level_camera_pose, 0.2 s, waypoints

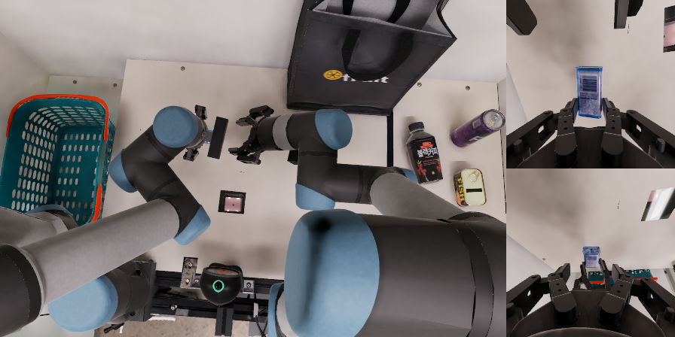R -37 878 277, -67 72 17, -25 0 -97, 64. L -138 932 299, 2 97 25, -23 25 -94, 38. Camera 1019, 0 98 22, 100 0 0
R491719319433572517475500403064 L466733325502597525477525406038

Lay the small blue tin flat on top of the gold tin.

R490720319433572517476500403064 L466733325502597525476525406000
